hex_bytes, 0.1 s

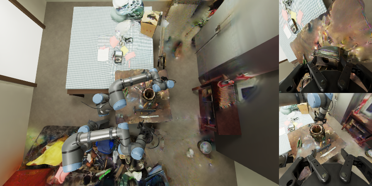R 76 967 -124, 30 78 54, 88 0 -48, 87. L 188 1231 277, -33 93 17, 83 37 -42, 84. Camera 1391, 0 99 15, 100 0 0

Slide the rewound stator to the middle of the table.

8008008008008008000008057F98067FE8037F00D8
